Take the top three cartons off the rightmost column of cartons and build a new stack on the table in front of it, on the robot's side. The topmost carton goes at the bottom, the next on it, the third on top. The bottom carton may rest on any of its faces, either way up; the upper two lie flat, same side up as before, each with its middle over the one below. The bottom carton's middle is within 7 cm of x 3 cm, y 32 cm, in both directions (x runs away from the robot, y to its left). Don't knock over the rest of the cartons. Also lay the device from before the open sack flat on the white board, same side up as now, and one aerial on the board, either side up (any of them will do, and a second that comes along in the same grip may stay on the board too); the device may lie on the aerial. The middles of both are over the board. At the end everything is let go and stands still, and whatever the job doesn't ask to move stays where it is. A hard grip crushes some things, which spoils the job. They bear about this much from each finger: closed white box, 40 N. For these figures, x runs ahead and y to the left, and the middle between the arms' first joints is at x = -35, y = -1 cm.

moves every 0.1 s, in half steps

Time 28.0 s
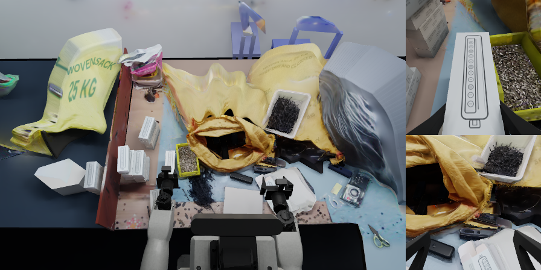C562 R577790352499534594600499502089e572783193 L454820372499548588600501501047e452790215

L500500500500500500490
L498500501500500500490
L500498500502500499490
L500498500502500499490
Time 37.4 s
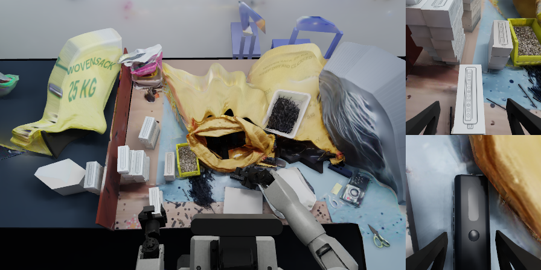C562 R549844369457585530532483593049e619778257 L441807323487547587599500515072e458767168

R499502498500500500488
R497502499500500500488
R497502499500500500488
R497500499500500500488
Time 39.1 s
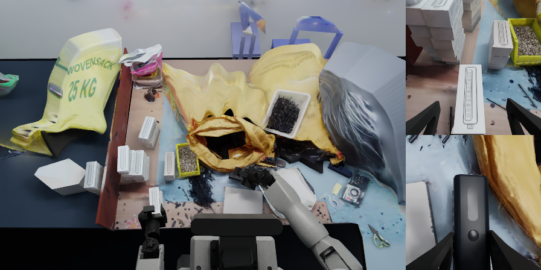C562 R546835366457585530531483593038e622777255 L441807323487547587599500515072e458767168

hold
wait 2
R499500470500490500500
R499500438500480500500
R504502431500478500500
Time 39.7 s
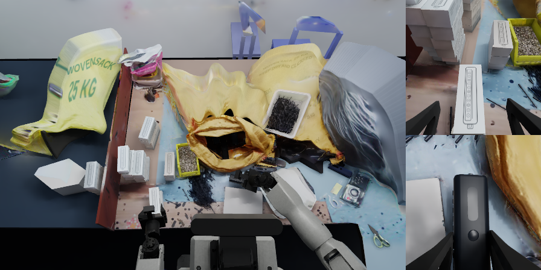C562 R546834362455585529527482595038e625776253 L441807323487547587599500515072e458767168

R502510432497478499500
R499508443499480498500
R498504453500482500500
R499500463500486500500
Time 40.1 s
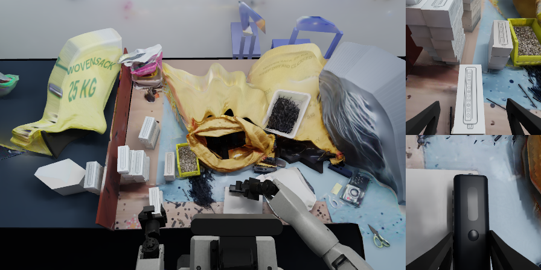C562 R547836350452585521513483598038e631773248 L441807323487547587599500515072e458767168

R501504469497490499500
R500508479500494500500
R496514486
R496516486
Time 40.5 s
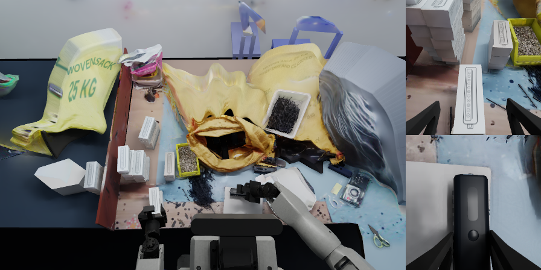C562 R547837346451585520510483598038e633772247 L441807323487547587599500515072e458767168

R495516487
R496514489500496500500
R497516490
R498512492
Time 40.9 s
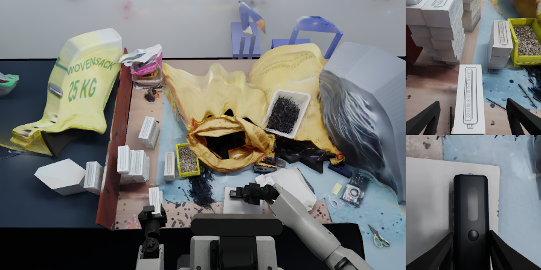C562 R547839345451585519508483598038e633772246 L441807323487547587599500515072e458767168

R498508497500500500516
R498502497500500500516
R498502497500498500512
R498502497
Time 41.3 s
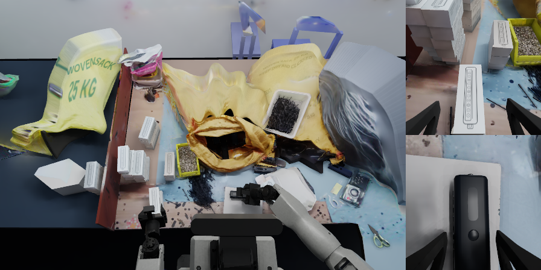C562 R547840345451585519508483598052e633772246 L441807323487547587599500515072e458767168

R496502498
R496502498
hold
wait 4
R490456492
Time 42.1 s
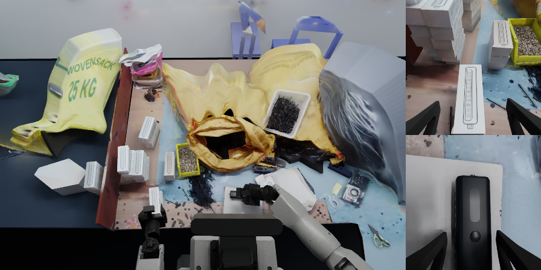C562 R546839344451585519508483598052e633771246 L441807323487547587599500515072e458767168

R483414482498498501500
R463430464494492501494
R460476456493490500494
R454504446490488499493
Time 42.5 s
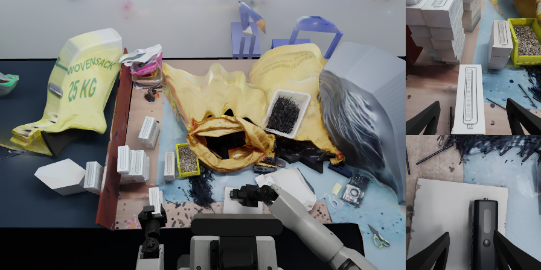C562 R542829339451586514503485599047e635770246 L441807323487547587599500515072e458767168

R465502460491492501500
R461498465494492501489
R459500461493492500490
R452500454491490501495
